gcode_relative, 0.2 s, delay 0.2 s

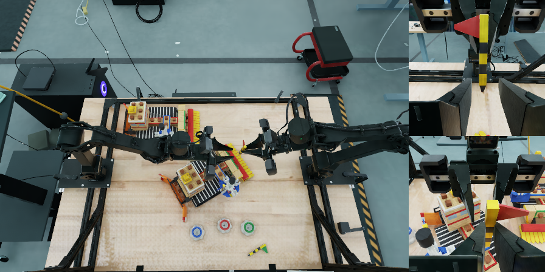R 1 -123 271, -1 93 -38, 100 1 0, 7. L -1 -75 248, 2 -99 -15, -100 -2 0, 25. Camera -304 19 1016, 43 -1 -90, -1 -100 0

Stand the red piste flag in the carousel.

T1 G91 G1 X0.0 Y0.0 Z0.0 A0.0 B0.0 C0.0 S0.0
T2 G91 G1 X0.2 Y-1.4 Z1.3 A-0.1 B0.0 C-0.1 S26.5
